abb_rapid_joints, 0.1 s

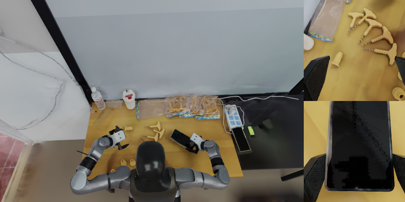R joints 2 -69 1 -1 33 13 54, 245 -232 65, 41 58 -70, 83 -56 2, 76. L joints -78 124 -66 -38 -69 16 -39, 235 152 221, 48 -57 -67, -87 -39 -29, 81. Camera -163 -10 1152, 57 1 -82, -2 -100 -2
T_ROB_R: MoveAbsJ [2.5,-68.7,0.8,-1.1,33.2,13.1,53.7], vmax, fine, tool0;
T_ROB_R: g_MoveTo 76.0;
T_ROB_L: MoveAbsJ [-78.0,124.1,-66.2,-38.2,-68.6,15.6,-39.0], vmax, fine, tool0;
T_ROB_L: g_MoveTo 81.2;

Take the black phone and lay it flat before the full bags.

T_ROB_R: MoveAbsJ [6.0,-69.4,-1.7,-0.5,34.4,13.8,52.8], vmax, fine, tool0;
T_ROB_R: g_MoveTo 60.3;
T_ROB_L: MoveAbsJ [-78.1,124.1,-66.3,-38.2,-68.6,15.6,-39.0], vmax, fine, tool0;
T_ROB_L: g_MoveTo 82.2;
